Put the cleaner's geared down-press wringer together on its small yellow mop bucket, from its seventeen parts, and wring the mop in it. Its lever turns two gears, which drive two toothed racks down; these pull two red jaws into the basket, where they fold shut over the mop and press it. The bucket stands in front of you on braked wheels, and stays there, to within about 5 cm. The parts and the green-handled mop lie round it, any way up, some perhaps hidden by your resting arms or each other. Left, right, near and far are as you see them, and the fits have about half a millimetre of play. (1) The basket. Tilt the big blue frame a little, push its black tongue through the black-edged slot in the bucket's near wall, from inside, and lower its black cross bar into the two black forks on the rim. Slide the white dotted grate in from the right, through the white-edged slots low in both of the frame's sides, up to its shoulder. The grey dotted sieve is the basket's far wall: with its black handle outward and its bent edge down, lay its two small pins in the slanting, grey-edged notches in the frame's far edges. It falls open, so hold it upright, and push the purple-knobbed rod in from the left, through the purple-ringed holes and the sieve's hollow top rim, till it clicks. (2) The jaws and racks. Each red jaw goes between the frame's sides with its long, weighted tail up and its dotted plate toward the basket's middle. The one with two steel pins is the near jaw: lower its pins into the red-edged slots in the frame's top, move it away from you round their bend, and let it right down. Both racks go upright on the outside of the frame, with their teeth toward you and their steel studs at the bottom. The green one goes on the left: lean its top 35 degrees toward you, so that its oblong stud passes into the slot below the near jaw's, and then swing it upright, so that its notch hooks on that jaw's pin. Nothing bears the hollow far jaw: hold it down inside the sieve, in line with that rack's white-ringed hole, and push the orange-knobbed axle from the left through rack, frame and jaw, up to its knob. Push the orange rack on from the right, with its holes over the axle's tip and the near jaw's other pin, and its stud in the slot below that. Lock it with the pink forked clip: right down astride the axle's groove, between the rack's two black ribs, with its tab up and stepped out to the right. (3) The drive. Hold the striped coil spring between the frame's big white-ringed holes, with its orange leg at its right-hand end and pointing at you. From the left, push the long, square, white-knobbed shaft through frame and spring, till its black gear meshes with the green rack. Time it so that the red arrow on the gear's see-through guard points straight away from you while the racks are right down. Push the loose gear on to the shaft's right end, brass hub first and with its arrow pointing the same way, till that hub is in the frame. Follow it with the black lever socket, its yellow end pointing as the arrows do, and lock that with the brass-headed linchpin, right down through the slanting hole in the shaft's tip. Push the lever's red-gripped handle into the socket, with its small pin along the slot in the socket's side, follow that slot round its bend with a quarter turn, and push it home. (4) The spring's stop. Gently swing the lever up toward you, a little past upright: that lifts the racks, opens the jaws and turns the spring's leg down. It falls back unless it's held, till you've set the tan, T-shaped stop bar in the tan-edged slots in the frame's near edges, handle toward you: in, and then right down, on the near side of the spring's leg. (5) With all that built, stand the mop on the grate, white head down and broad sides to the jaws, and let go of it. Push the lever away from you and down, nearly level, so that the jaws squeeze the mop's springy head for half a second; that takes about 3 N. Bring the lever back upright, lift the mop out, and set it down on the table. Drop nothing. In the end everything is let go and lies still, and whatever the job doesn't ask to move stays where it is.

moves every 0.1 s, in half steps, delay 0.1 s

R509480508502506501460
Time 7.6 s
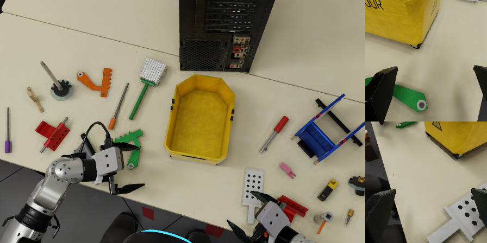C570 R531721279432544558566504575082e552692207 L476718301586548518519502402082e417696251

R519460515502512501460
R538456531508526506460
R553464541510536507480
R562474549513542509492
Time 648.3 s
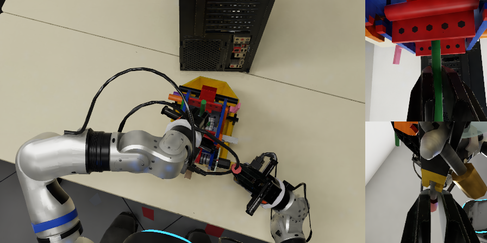C570 R523673291428440535442526423007e556693235 L509674319536563568411500546009e447640287

L503512497
L503510497
L503510495
L503510495
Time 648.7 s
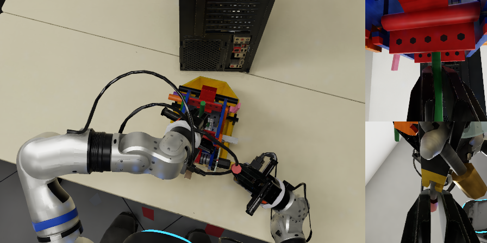C570 R523673291428440535442526423007e556693235 L509676320536563569411501546009e447641288

L505506495e500512506
L505502496e500510506
L505496496
L503492497
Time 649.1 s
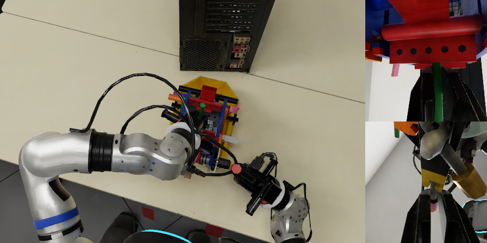C570 R523673291428440535442526423007e556693235 L509678319536563568411501546009e447643289

L503494497
L503496497
L501496498
hold
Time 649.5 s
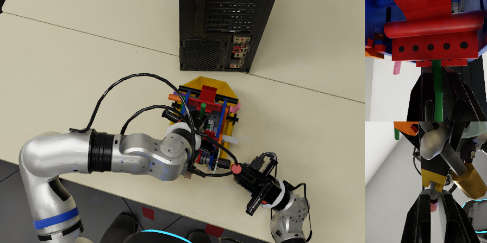C570 R523673291428440535442526423007e556693235 L509678319537563568412501547009e447643289

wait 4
L498502501
hold
hold
hold
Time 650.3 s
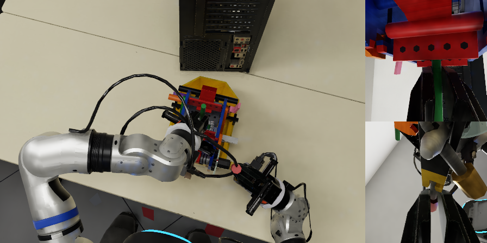C570 R523673291428440535442526423007e556693235 L509678319537563568412501548009e447643289

L498502501500500500518
L498502501500500500518
L500502500500500500513
hold
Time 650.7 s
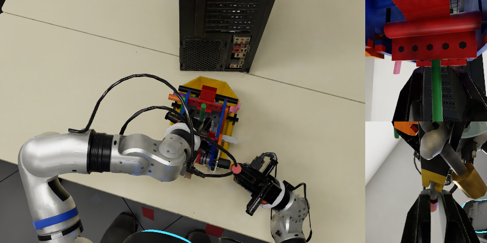C570 R523673291428440535442526423007e556693235 L509677319537562569412501547025e446643289

hold
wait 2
L498496492
L494490487
L490482480
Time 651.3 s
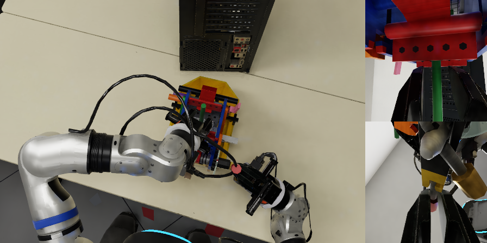C570 R523673291428440535442526423007e556693235 L509677319537562569412500548026e446643289

L487476477
L486476473
L486478473
L485480471
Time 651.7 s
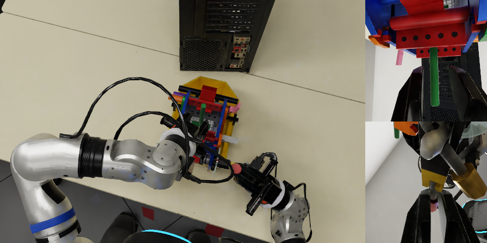C570 R523673291428440535442526423007e556693235 L507673315537562569412500547026e444641287

L485480471
L492486479
L497494490
hold
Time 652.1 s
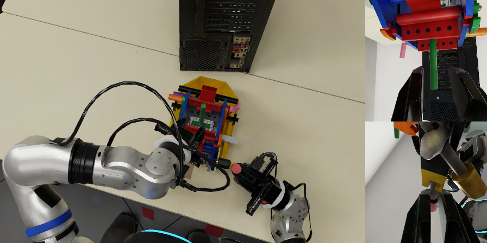C570 R523673291428440535442526423007e556693235 L505670312538562569412500548026e442639285

hold
hold
R502498506490500503494
R503498512483500505494
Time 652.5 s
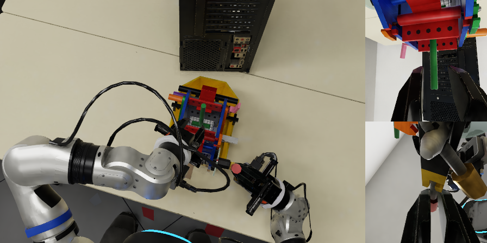C570 R523673291428441535442525423007e556692234 L505670311538562569412500548026e442639285

R504498513475500507494
R504498515475500507494
R505498519470500511494
R507498523464500512494
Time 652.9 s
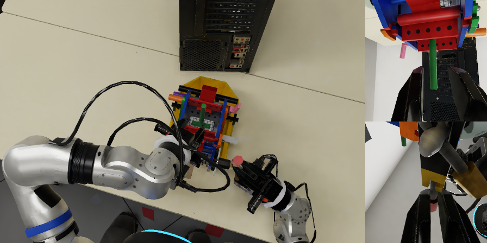C570 R523672293429444543441513420007e558690233 L505670311537562569412500548026e442639285

R507498525460500513494e520466490
R508500527458500514494
R506502527458500514494
R506504527458500514494
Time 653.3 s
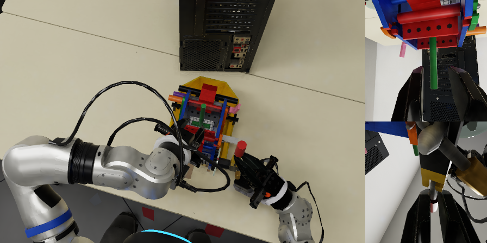C570 R525672297432451555441492420007e561684231 L505670311537562569412501548026e442639285

R506506527458500514494
R506508527458500514494
R506510527458500514494
R506510527456500514494
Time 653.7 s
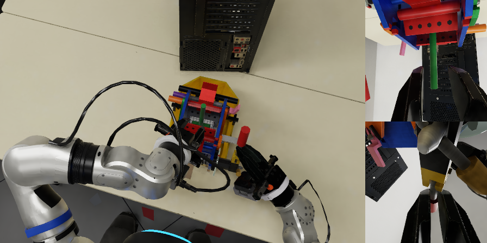C570 R526673302435462566442469425007e563679230 L505670311537562569412501548026e442639285

R505512526456502514494
R505514526456502514494
R505516524458500514494
R504516522458500514494
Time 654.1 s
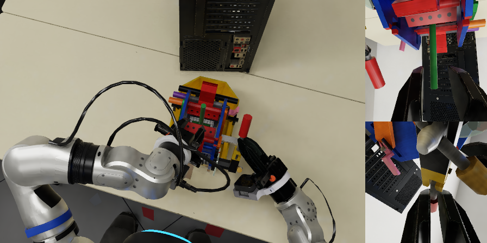C570 R527676306437475574444448435007e564675230 L505670311537562569412501548026e442639285

R504518522458502514494
R504518520458502514494
R503520518458502512494
R503522518458500512494
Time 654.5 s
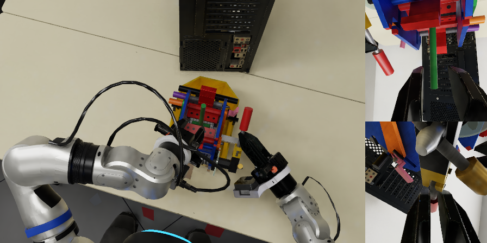C570 R528679310439489578448430450007e565671231 L505670311537562569412501548026e442639285

R502522516458500514494
R502524514458500514494
R503524512458502512494
R503526512458502512494
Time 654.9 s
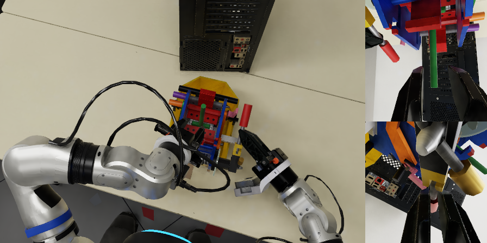C570 R528683312439505579453417469007e565669233 L505670311537562569412501548026e442639285

R501526510458502512494
R500526508458502514494
R500516506472502510494
R499514504474500510494
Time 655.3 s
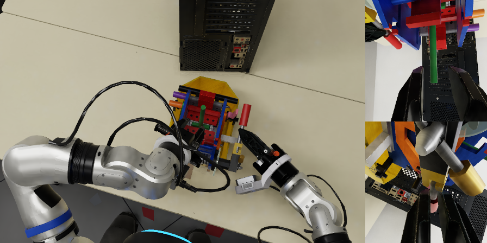C570 R529687314439519576458410489007e565668235 L505670311537562569412501548026e442639285

R499514504473500508494
R499514502473500508494
R499514502473502508494
R498514501474500510494
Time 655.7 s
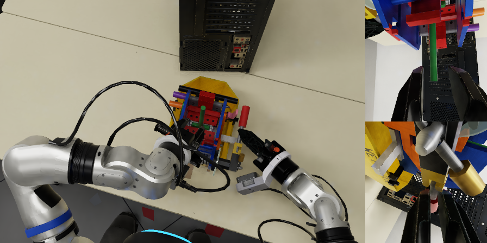C570 R529690314438528573462408503007e564668238 L505670311537562569412501548026e442639285

R496514501474500510494
R496508501483500507494
R498502501490502503494
hold
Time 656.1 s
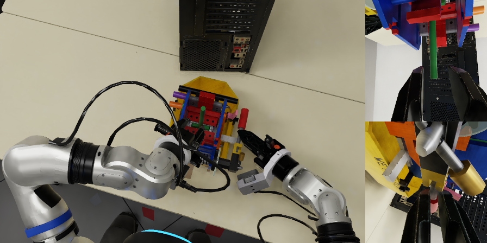C570 R529693314436535569466407515007e564668240 L505670311537562569412501548026e442639285

hold
R498496501
R499496502
R498496501
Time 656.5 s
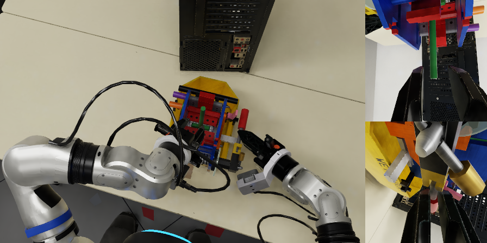C570 R529693314437536569466408516007e564668240 L505670311537562569412501548026e442639285

R498496501
R498496501
R498496501
R498496501
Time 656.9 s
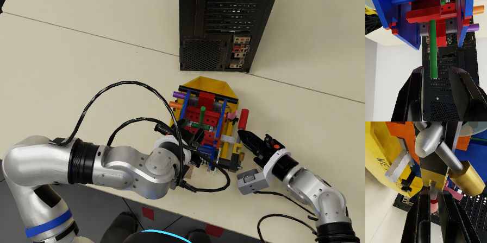C570 R529693314437536569465408517007e564668239 L505670311537562569412501548026e442639285

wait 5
R498492501512498499494
R499486502522498496494
R501482502527498492494
R500482500528500490494
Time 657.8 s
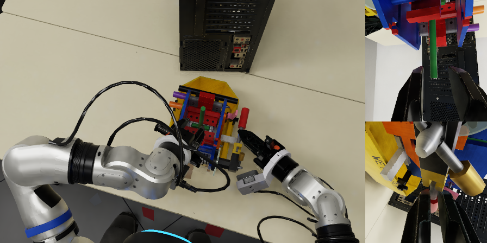C570 R529692314437532571465407511007e564668238 L505670311537562569412501548026e442639285

R499478498535500490494
R499476498538500487494
R499474496540498487494
R499474496542500486494
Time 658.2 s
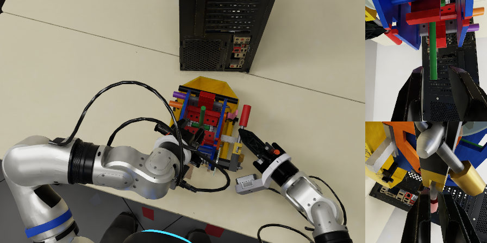C570 R529688314439520576461408493007e565668236 L505670311537562569412501548026e442639285

R498474494542500486494
R498474492541500484494
R497474490541500484494
R497474488542500486494
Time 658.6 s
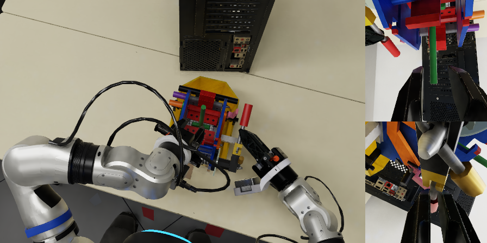C570 R529684313440506580455415472007e565669233 L505670311537562569412501548026e442639285

R496476487544498486494
R496476485544498486494
R495478483544500486494
R495478483542500486494
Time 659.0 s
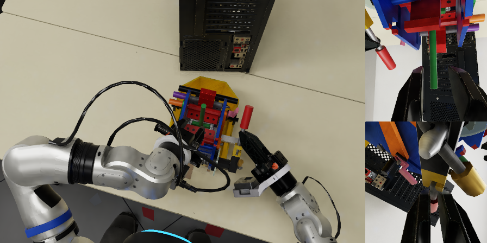C570 R528680310439490579450427453007e565671231 L505670311537562569412501548026e442639285

R493480481541500484494
R492480479543500484494
R493482477544500486494
R493484477544500486494
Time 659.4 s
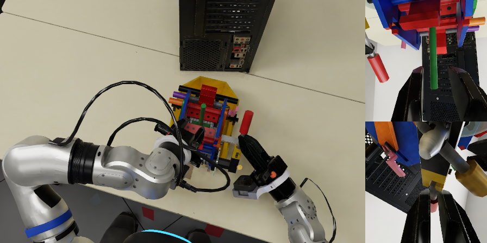C570 R527676307439476575446443438007e564675230 L505670311537562569412501548026e442639285

R493486477544500486494
R491488476543500484494
R493488475543500484494
R490490474541500484494
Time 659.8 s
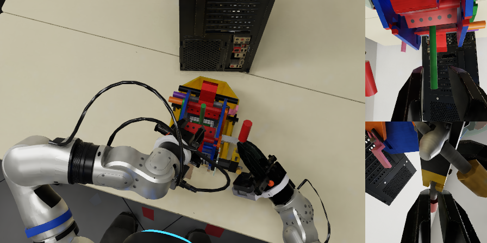C570 R526674303437462567443464426007e563680230 L505670311537562569412501548026e442639285

R492492473542500486494
R492494473544500486494e484536502
R493498481530500487494
R493500483526502489494
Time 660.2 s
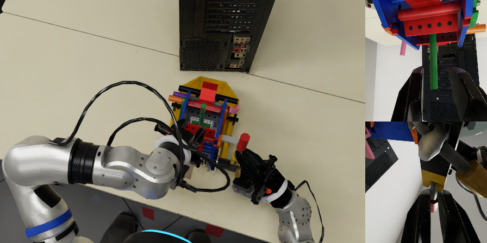C570 R525672299434451557442485420007e561685231 L505670311537562569412501548026e442639285

R493500483526502489494
R495500481528500490494
R495502481528500488494
R492502479528500488494
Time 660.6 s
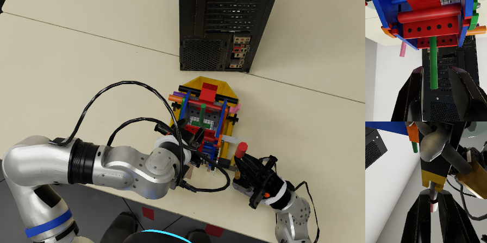C570 R524672296433446551441498419007e559688232 L505670311537562569412501548026e442639285

R492502479530500487494
R494502485520500490494
R495502491510500493494
R496502495505500495494
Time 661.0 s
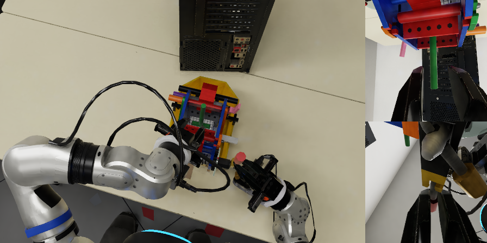C570 R524672294431443544441510420007e557690233 L505670311537562569412501548026e442639285

R496502495505500495494
R496502495505500495494
R495502497505500495494
R497502497
hold
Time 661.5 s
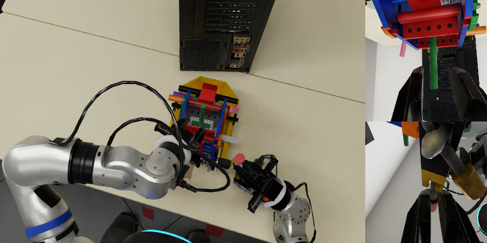C570 R524672293430443543441512420007e557690233 L505670311537562569412501548026e442639285

hold
hold
R498500501500500500514
R498500501500500500510
R498500501500500500506
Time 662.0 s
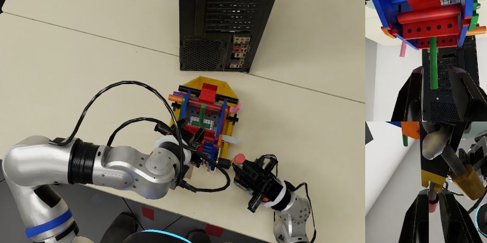C570 R523673293430443543441513420013e557691233 L505670311537562569412501548026e442639285

hold
hold
hold
R516512489
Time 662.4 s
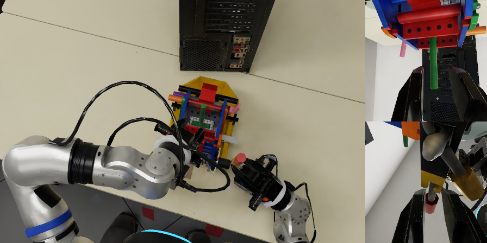C570 R523673293430444543441513421017e557691233 L505670311537562569412501548026e442639285

R533526478
R552522502495506495500 L504510507
R561510531492512488500 L509518516
R558500556484514482500 L513522523500498500500
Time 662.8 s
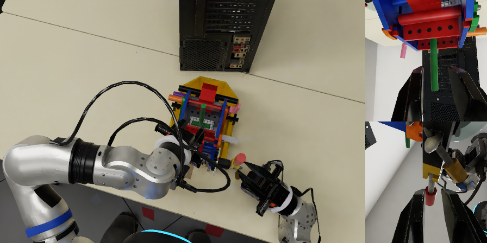C570 R528677292428447544441514420017e558690232 L505671311537563568412500548026e443639286

R558496567481516483500 L511518526
R547496557482514487500 L508514523
R552502552479518485500 L509516524
R554504545477520484500 L511518526
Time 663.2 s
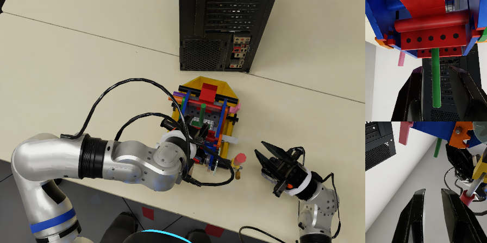C570 R536676302426459554437513424017e559686237 L507675315537563568412501547026e445641287

R542502532482516487500 L510514520
R538504525484516488500 L504506515
R538502523486516487500 L503504512
R540498522485516485500 L505504511
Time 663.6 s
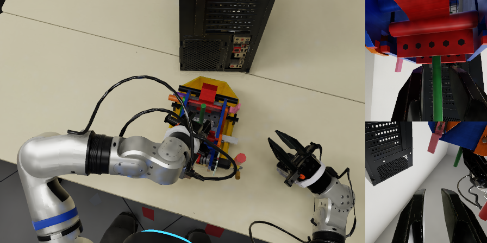C570 R543677308429472565431510429017e561682238 L509677318537563568412501547026e446643289

R527498515491512490500 L504504507
R524500510491510492500 L502502506
R524498510493510491500
R526496509493510491500
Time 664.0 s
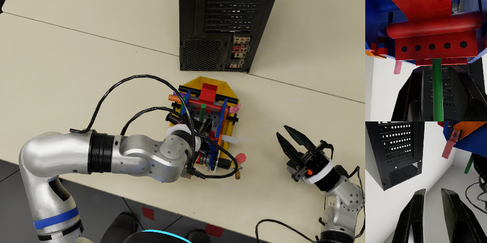C570 R547677311432480571427510433017e562679238 L509678319537563568412501547026e447643289

R524496510495510491500
R524496510494510493500
R524496510494510493500
R521496509496508493500
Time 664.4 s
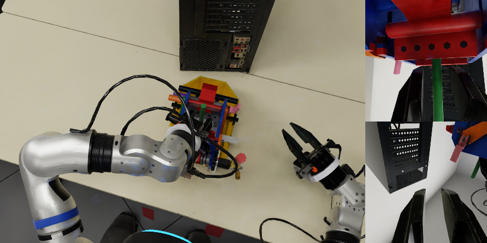C570 R550678312435486574424510435017e563677238 L509678319537563568412500547026e447643289

R516494504498506494500
R511494503
R509494502
R506494500
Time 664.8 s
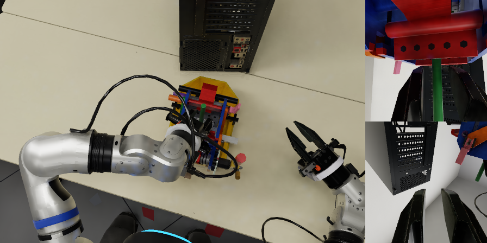C570 R552678313436489576423511437017e563676238 L509678319537563569412500547026e447643289

R506494500
R506494500
R504494501
R504494501
R504496501
R502496501
hold
